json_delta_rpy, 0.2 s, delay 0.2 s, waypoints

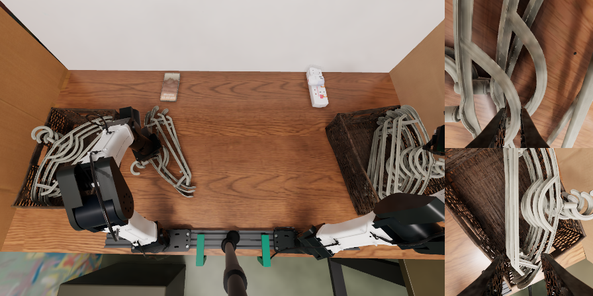R 253 -541 291, 19 -24 -95, -32 -93 17, 31. L 318 297 47, 6 -15 -99, 52 -84 16, 14. Camera 61 31 791, 36 1 -93, 1 -100 -1

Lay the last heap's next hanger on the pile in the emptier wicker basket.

{"right": {"position": {"x": 0.2, "y": 0.1, "z": -0.6}, "rotation": {"roll": -0.3, "pitch": 0.1, "yaw": 0.3}, "grip": 0.36}, "left": {"position": {"x": 1.8, "y": 0.7, "z": 45.9}, "rotation": {"roll": -0.4, "pitch": 0.7, "yaw": -0.2}, "grip": 0.00}}
